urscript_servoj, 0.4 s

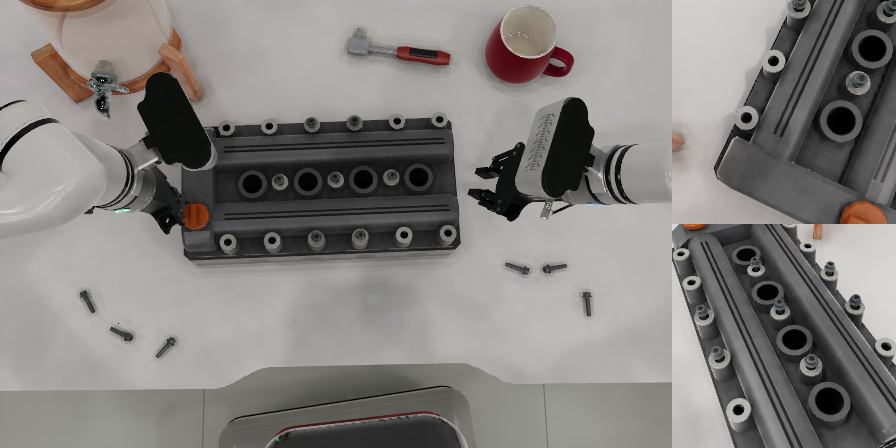R joints 32 65 -135 -86 -78 -43 131, 361 -190 127, 22 48 -85, 90 -43 0, 22. L joints -56 -75 136 83 103 71 -163, 376 189 139, 11 -9 -99, -92 -38 -7, 12. Camera 160 12 972, 20 -2 -98, -10 -99 0
servoj([0.5557, 1.1421, -2.3531, -1.4994, -1.3674, -0.7441, 2.2909]) # right
rq_move(166) # right
servoj([-0.9748, -1.3067, 2.3754, 1.4506, 1.7951, 1.2374, -2.8368]) # left
rq_move(207) # left

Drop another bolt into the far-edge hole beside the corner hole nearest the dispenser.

servoj([0.5760, 1.0596, -2.4148, -1.5485, -1.4299, -0.8107, 2.3341]) # right
rq_move(162) # right
servoj([-0.9664, -1.3279, 2.3235, 1.4195, 1.7923, 1.1520, -2.8442]) # left
rq_move(255) # left
